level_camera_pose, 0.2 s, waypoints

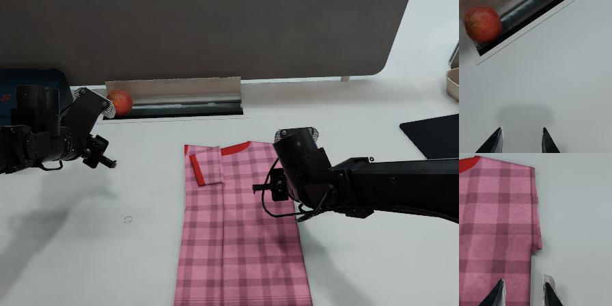R 128 545 464, 1 71 70, 100 -7 5, 31. L -275 503 534, 12 66 74, 86 30 -41, 31. Camera 606, 0 71 71, 100 0 0
R532636366501571570600493505031 L431626383512566574586530459031

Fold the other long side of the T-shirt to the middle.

R532642367501571570600494505032 L431626384513566574586530459032
